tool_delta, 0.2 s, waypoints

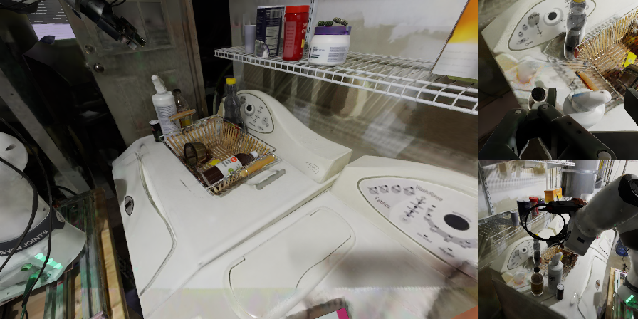R -340 77 755, 67 75 2, 1 1 -100, 70. Camera 437, -3 60 80, 100 4 0

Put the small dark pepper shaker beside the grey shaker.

R464505502501501503499
